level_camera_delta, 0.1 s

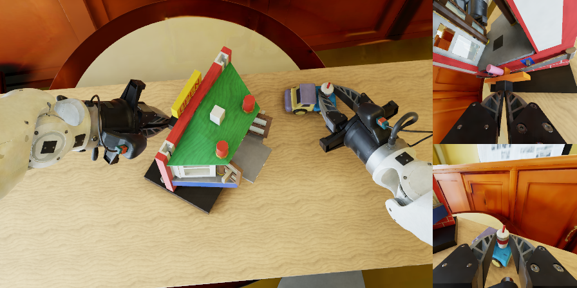R 202 943 378, -47 33 82, 87 2 49, 22. L -89 917 322, 68 69 26, -38 63 -68, 0. Camera 1064, 0 96 29, 100 0 0

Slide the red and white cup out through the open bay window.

R500500500500500500478 L504500497500501499500
